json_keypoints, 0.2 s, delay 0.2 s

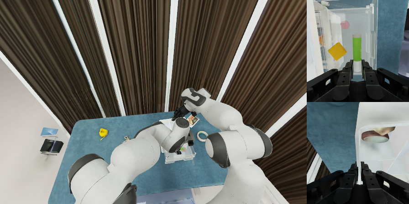R 591 -78 241, -7 62 -78, -99 -13 -2, 5. L 353 -68 218, 6 0 -100, -99 -12 -6, 15. Camera -70 67 1103, 70 1 -71, -1 -100 -2
{"right": {"points": [599.3, -152.8, 334.8, 603.9, -76.8, 241.2, 578.8, -80.0, 240.8]}, "left": {"points": [346.0, -68.1, 337.9, 335.9, -70.0, 217.1, 371.0, -65.8, 219.3]}}

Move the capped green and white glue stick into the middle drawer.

{"right": {"points": [596.9, -152.3, 327.6, 597.6, -77.6, 233.1, 577.7, -80.2, 233.1]}, "left": {"points": [340.8, -56.7, 344.5, 339.4, -56.6, 224.1, 359.2, -54.1, 225.5]}}
